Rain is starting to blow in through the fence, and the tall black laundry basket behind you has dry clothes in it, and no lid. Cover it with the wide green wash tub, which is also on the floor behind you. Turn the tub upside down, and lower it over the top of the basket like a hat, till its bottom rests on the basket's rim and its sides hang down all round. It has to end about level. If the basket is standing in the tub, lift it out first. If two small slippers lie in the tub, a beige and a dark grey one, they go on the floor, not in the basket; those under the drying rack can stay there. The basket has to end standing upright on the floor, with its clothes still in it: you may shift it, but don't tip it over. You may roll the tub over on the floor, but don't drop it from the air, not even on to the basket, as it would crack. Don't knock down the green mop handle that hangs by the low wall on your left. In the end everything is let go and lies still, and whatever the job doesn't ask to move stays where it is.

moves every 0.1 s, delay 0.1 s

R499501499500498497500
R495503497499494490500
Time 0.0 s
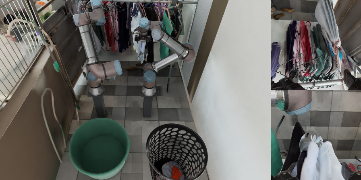C545 R518720640499588547400498501088 L418643641483553583402489486088

R490507494499486478500
R484508491498478464500
R480507487497470451500
R476503483495463438500
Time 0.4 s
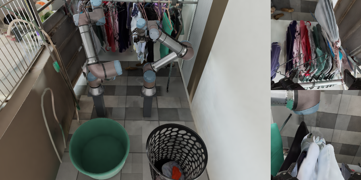C545 R515722639511588547402518488088 L418643641483553583402489486088

R473495480494458428500
R469484477494456421500
R464473474494456416500
R458461471495459415500
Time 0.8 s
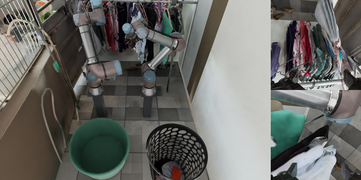C545 R509721634544573553440567457088 L418643641483553583402489486088

R453453467496463416500
R449449465497468421500
R449449464499474429500
R453455466501480441500
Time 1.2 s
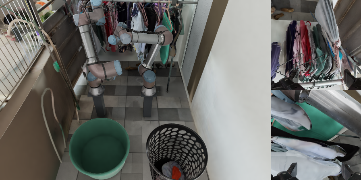C545 R499712628563542566502584446088 L418643641483553583402489486088

R463465472501486457500
R474477480501492472500
R484486488501496484500
R492493493501498492500
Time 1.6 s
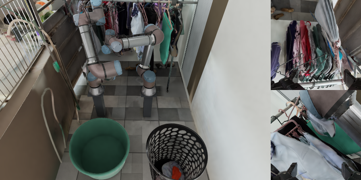C545 R489703621565514575543574449088 L418643641483553583402489486088

R496496496500499496500
R498498498
R499499499
hold
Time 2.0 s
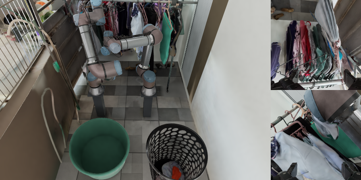C545 R489702620565512575546573449088 L418643641483553583402489486088

hold
hold
hold
hold
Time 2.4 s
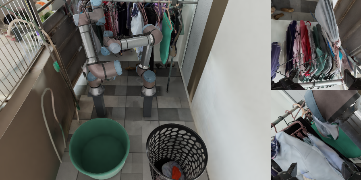C545 R488702620564512576546573449088 L418643641483553583402489486088

hold
R499499496499499500500
R495494486496497499500
R491487470491493498500
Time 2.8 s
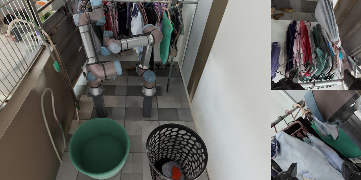C545 R488702619564512576547572449088 L418643641483553583402489486088

R489479451484489496500
R490471433478484493500
R495465417472479489500
R504460407467475486500
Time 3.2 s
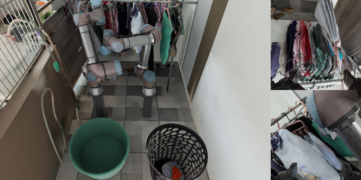C545 R485697609558519579553565445088 L418643641483553583402489486088

R515456402464470482500
R528454403462467478500
R539454410461465475500
R548455420463464473500
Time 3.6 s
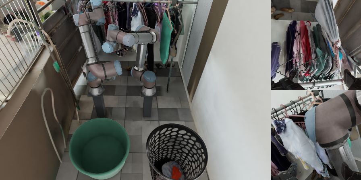C545 R487687586543536583573540445088 L418643641483553583402489486088

R552459434466464472500
R551463448470467473500
R545469463476471477500
R535477476483478482500
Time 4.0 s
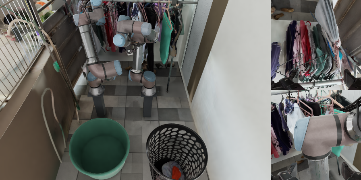C545 R498677568529552580592508462088 L418643641483553583402489486088

R523485486489485488500
R514491493494491493500
R507496497497496496500
R504498499498498498500
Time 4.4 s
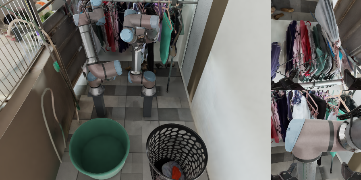C545 R505673563524558578597493476088 L418643641483553583402489486088

R502499500
hold
hold
hold
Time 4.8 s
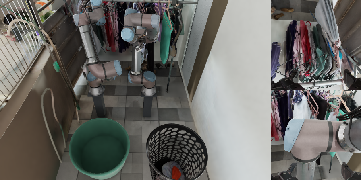C545 R506672563524559577597491477088 L418643641483553583402489486088

hold
hold
R499501498
R498505493499498499500
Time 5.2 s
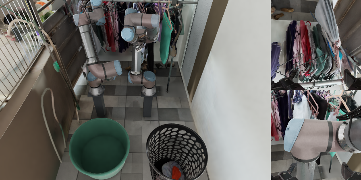C545 R506672563524559577597491477088 L418643641483553583402489486088

R497511484497496498500
R496519473494493497500
R495528461492490495500
R494536449489487493500
